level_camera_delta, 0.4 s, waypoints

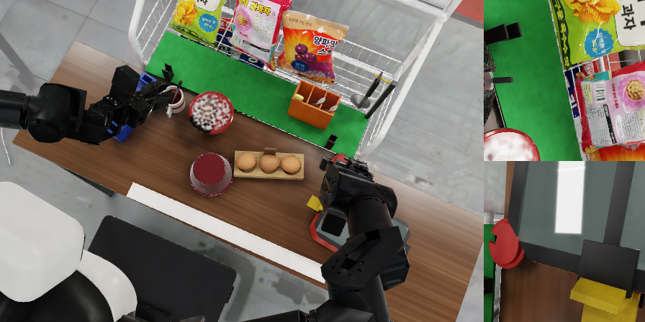R 271 1163 268, 14 91 40, -94 0 34, 76. L -190 1113 461, 48 64 59, 78 0 -63, 15. Camera 1249, 0 97 24, 100 0 0

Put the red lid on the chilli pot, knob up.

R509555520501502500494 L500500500500500500501
